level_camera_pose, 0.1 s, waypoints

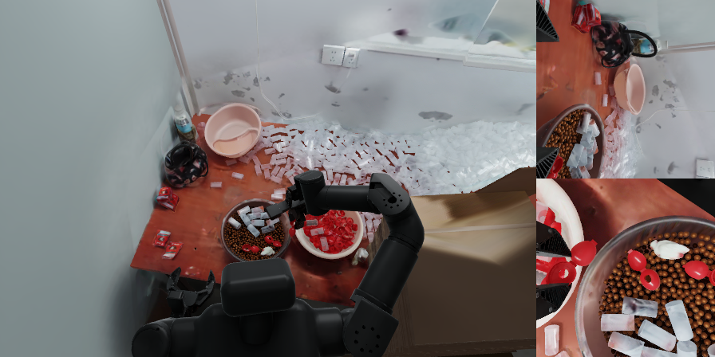R 76 1152 547, -3 100 -2, -44 1 90, 31. L -279 1095 353, 10 24 97, 99 1 -10, 108. Camera 1322, -2 84 55, 100 3 0
R519788387497600498456501590031 L430774338510524597599501490108

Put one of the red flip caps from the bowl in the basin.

R546791392507599491422511562000
